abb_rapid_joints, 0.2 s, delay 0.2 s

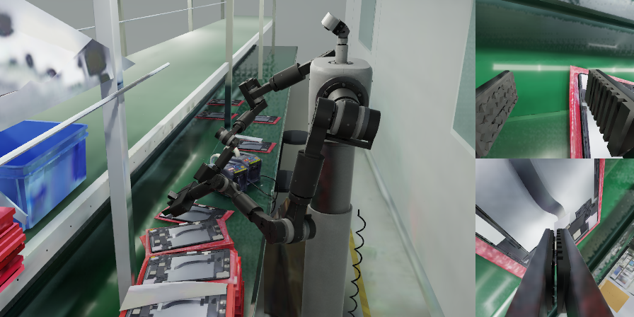R joints -30 79 -2 -78 30 49 -52, 569 -64 70, 55 34 -77, 48 63 62, 2. L joints -101 -89 143 -89 26 50 -64, 644 118 95, 77 -29 -57, -15 -95 28, 50. Camera 125 1767 930, 13 -93 -34, -99 -14 0
T_ROB_R: MoveAbsJ [-29.7,78.8,-1.5,-78.3,30.2,49.4,-52.4], vmax, fine, tool0;
T_ROB_R: g_MoveTo 2.0;
T_ROB_L: MoveAbsJ [-101.2,-88.9,143.1,-88.9,25.8,50.0,-64.4], vmax, fine, tool0;
T_ROB_L: g_MoveTo 49.8;

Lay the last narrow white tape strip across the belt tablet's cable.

T_ROB_R: MoveAbsJ [-26.0,80.0,-3.3,-68.8,49.7,41.6,-72.6], vmax, fine, tool0;
T_ROB_R: g_MoveTo 0.0;
T_ROB_L: MoveAbsJ [-101.0,-89.1,143.1,-88.8,26.0,50.1,-64.6], vmax, fine, tool0;
T_ROB_L: g_MoveTo 47.8;
